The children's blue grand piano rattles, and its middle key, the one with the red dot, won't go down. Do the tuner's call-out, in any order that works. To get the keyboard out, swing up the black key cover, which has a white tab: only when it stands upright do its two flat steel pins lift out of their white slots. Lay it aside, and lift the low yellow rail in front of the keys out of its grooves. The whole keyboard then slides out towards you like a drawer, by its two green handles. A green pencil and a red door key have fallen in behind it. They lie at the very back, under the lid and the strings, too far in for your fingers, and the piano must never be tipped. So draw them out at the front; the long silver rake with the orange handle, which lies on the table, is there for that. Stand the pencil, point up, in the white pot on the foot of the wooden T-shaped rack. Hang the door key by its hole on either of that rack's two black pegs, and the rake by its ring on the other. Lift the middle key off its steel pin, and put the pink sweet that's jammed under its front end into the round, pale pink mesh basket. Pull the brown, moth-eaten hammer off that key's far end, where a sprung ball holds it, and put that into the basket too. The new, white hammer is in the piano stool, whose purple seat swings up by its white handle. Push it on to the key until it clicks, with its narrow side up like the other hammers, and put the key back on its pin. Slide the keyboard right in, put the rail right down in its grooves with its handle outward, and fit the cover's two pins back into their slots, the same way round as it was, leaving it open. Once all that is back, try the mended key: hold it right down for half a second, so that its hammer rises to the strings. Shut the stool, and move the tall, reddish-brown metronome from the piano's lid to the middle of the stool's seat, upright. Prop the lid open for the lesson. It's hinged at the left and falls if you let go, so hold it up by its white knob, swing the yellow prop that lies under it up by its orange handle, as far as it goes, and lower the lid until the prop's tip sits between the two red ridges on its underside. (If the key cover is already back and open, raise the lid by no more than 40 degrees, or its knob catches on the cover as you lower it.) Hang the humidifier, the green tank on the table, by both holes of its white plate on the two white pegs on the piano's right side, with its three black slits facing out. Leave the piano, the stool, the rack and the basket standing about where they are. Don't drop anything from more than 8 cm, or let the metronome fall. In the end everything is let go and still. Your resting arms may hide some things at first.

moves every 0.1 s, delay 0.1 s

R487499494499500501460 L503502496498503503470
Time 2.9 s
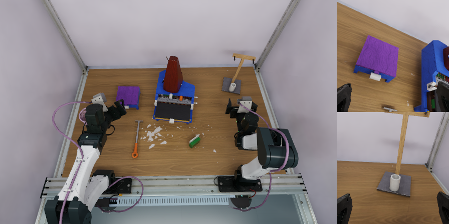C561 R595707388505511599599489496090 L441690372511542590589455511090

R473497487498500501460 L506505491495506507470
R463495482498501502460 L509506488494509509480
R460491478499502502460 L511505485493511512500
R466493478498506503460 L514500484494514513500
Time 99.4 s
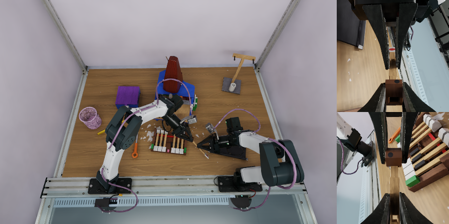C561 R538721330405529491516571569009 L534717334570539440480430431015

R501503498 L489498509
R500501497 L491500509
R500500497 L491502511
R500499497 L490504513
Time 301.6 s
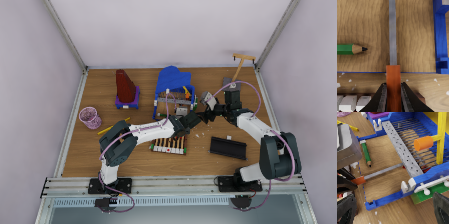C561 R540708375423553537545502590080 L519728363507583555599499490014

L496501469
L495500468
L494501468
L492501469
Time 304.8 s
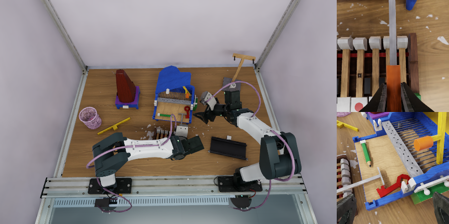C561 R540708375423553537545502590080 L518728339507583555599500488014

L493501489
L494501488
L494501488
L496500491
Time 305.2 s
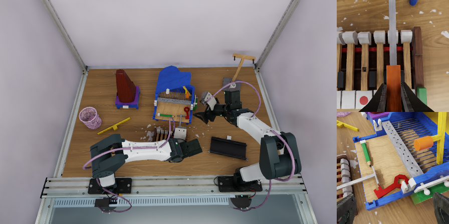C561 R540708375423553537545502590080 L516728336507583556599500487014

L496500492
L497500492
L497500492
L496500491
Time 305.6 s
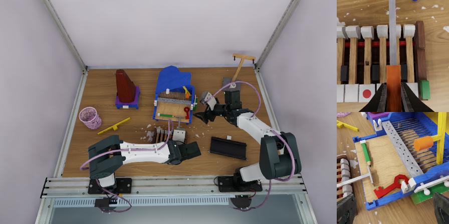C561 R540708375423553537545502590080 L515728334507583556599500487014

L496500491
L496500491
L498500493
L499500496
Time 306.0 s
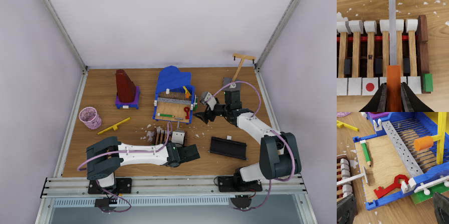C561 R540708375423553537545502590080 L513728332507583556599500487014

L501500497
L501500498
L501500498
L501500498
hold
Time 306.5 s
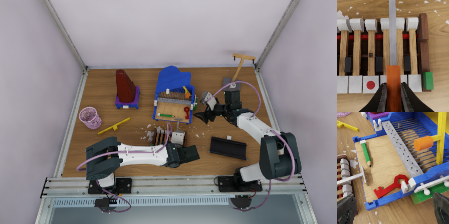C561 R540708375423553537545502590080 L513728331507583556599500488014

hold
L501493498
L501486498500501500490
L496483505501507500490
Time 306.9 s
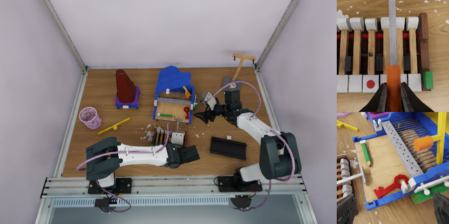C561 R540708375423553537545502590080 L513728331507583556599500488014

L493481512501512499490
L490482521502517498490
L489484527503520497490
L492487531503523497490
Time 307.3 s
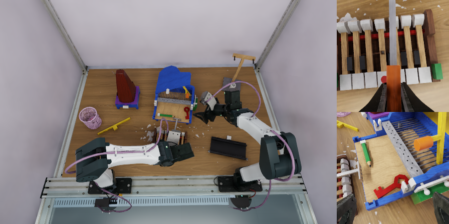C561 R540708375423553537545502590080 L507725331509585553598502479014

L497488531503525497490
L500490533504527496490
L501492534504527496490
L502493534504527496490
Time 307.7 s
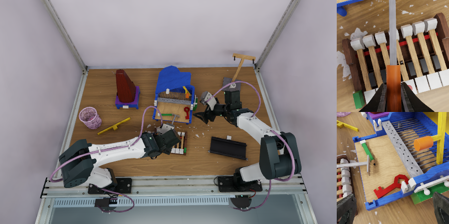C561 R540708375423553537545502590080 L500724338518586548592502462014

L504492533504526496490
L508491528505522495490
L509491525506520494490
L509492522506517495490
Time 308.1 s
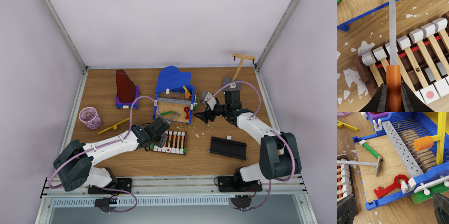C561 R540708375423553537545502590080 L496725345526587542584501446014

L508492522505515495490
L508492521505513495490
L508492520505511495490
L511494520505509495490
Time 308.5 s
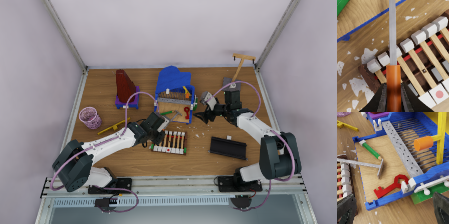C561 R540708375423553537545502590080 L495725348531587538578500437013

L514495520505507495490
L516497520505505495490
L515497519505504496490
L513495518505503496490
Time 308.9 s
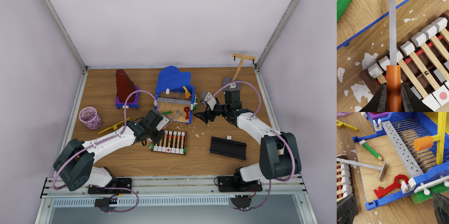C561 R540708375423553537545502590080 L495726350534587537574499433013

L511495516505502497490
L510494515504502497490
L510494515504501497490
L510494514504501497490
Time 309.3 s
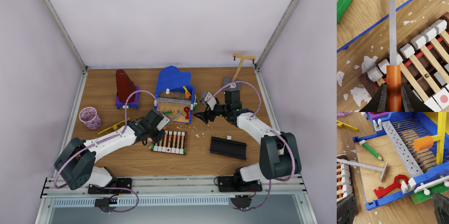C561 R540708375423553537545502590080 L496726351535586537574499432014

L509494513504501497490
L506493510503501497490
L505492508503500497490
L504492506502500497490
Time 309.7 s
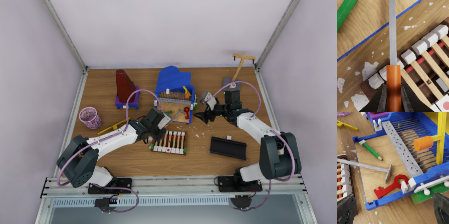C561 R540708375423553537545502590080 L497726353536586538573500431014

L505493504502500498490
L504495503
L502497501
hold
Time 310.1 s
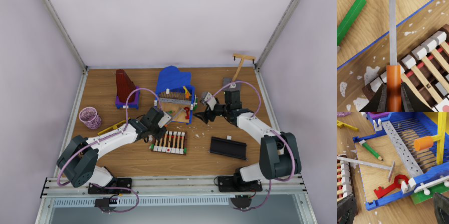C561 R540708375423553537545502590080 L498725354537584539573500431014

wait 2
L501500503
L503499507
L505499511
L505499513
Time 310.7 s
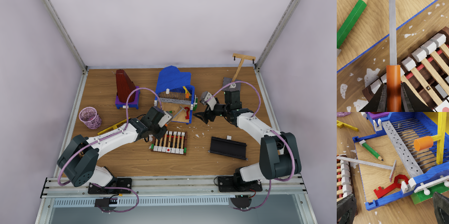C561 R540708375423553537545502590080 L499724355537584539573500431014

L504499513
L504499513
L505499513
L504499512
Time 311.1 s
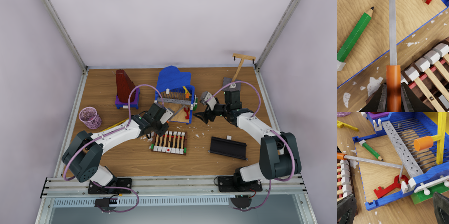C561 R540708375423553537545502590080 L501724359537584539573500432014

L503499509
L502499507
L503499507
L502499506
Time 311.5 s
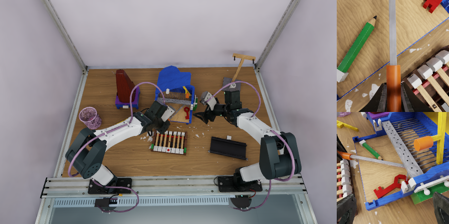C561 R540708375423553537545502590080 L502724362537584539573500431014

L502499507
L502499507
L502499506
L501499504
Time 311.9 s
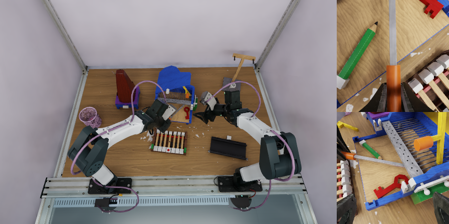C561 R540708375423553537545502590080 L503724364537584539573500431014

hold
hold
hold
hold
hold
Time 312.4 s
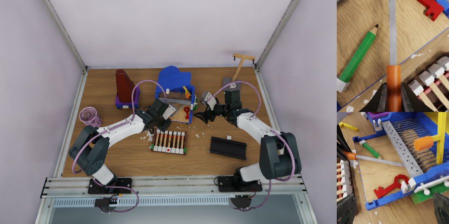C561 R540708375423553537545502590080 L504724364537584539573500431014

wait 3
L499503501
L500505501
L500508501499500501490
L500510501
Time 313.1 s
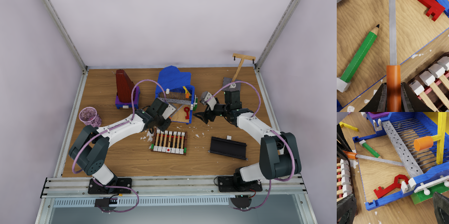C561 R540708375423553537545502590080 L503724365537584539573500431014

L500509500
L501506500
L499503497
L497503494
